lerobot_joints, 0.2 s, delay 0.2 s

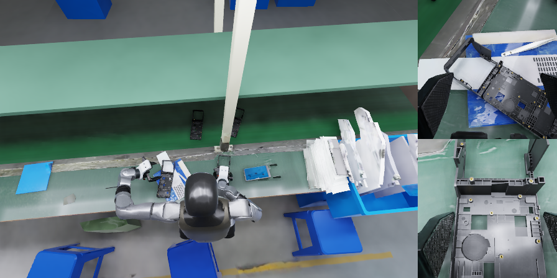R joints -9 -28 42 -25 58 22 -68, 252 -104 13, 74 -12 -66, -16 -99 1, 81. L joints -11 97 -34 17 -66 -19 -67, 239 255 129, 34 -71 -61, -90 -44 2, 81. Camera -107 -19 1131, 47 -1 -88, -3 -100 -1
{"right_j1.pos": -9.2, "right_j2.pos": -28.2, "right_j3.pos": 41.9, "right_j4.pos": -24.6, "right_j5.pos": 58.3, "right_j6.pos": 22.0, "right_j7.pos": -68.3, "right_grip.pos": 98, "left_j1.pos": -11.2, "left_j2.pos": 96.8, "left_j3.pos": -34.1, "left_j4.pos": 16.9, "left_j5.pos": -65.8, "left_j6.pos": -19.4, "left_j7.pos": -66.7, "left_grip.pos": 98}

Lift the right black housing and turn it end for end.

{"right_j1.pos": -9.2, "right_j2.pos": -28.2, "right_j3.pos": 41.3, "right_j4.pos": -24.6, "right_j5.pos": 59.0, "right_j6.pos": 22.7, "right_j7.pos": -68.4, "right_grip.pos": 71, "left_j1.pos": -11.2, "left_j2.pos": 96.8, "left_j3.pos": -34.1, "left_j4.pos": 16.9, "left_j5.pos": -65.8, "left_j6.pos": -19.4, "left_j7.pos": -66.7, "left_grip.pos": 100}
